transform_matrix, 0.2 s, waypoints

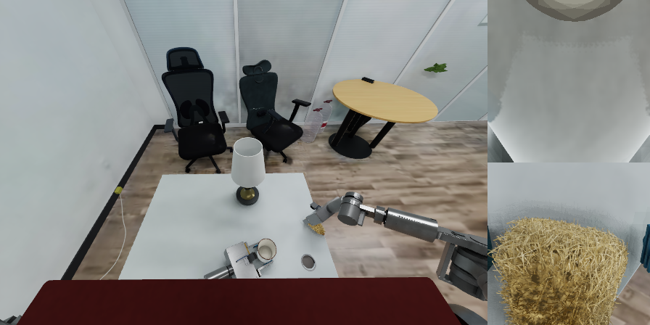R 367 -341 31, 19 11 -98, 51 -86 0, 74. L 213 -91 27, 41 -85 -34, -90 -43 0, 74. Base. Camera 54 -5 799, 67 0 -75, -1 -100 -1
right matrix: 0.839 0.512 0.186 0.367 0.500 -0.859 0.110 -0.341 0.215 0.001 -0.977 0.031; gripper: 0.074
left matrix: 0.146 -0.902 0.407 0.213 -0.305 -0.433 -0.848 -0.091 0.941 -0.001 -0.338 0.027; gripper: 0.074
base: 0.000 0.000 0.000

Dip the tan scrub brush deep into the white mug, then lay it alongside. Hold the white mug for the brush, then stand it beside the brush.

right matrix: 0.837 0.517 0.178 0.364 0.505 -0.856 0.110 -0.338 0.209 -0.002 -0.978 0.025; gripper: 0.035
left matrix: 0.146 -0.902 0.407 0.214 -0.307 -0.432 -0.848 -0.094 0.940 -0.001 -0.340 0.027; gripper: 0.057
